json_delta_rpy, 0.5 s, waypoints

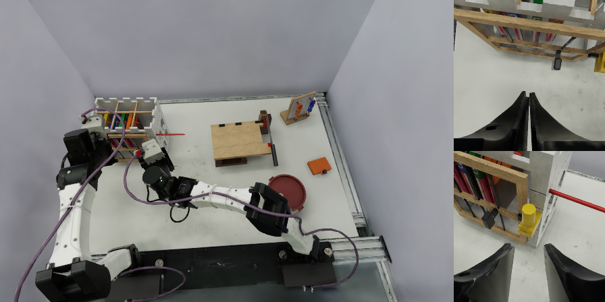R 334 210 216, 91 36 -19, 38 -93 3, 32. L 343 355 247, 78 8 -62, 10 -99 0, 0. Camera -99 -21 995, 49 -3 -87, -7 -100 -1

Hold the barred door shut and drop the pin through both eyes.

{"right": {"position": {"x": -1.3, "y": -3.1, "z": 14.2}, "rotation": {"roll": 1.1, "pitch": -0.3, "yaw": 0.0}}, "left": {"rotation": {"roll": 0.1, "pitch": -0.2, "yaw": 0.0}}}
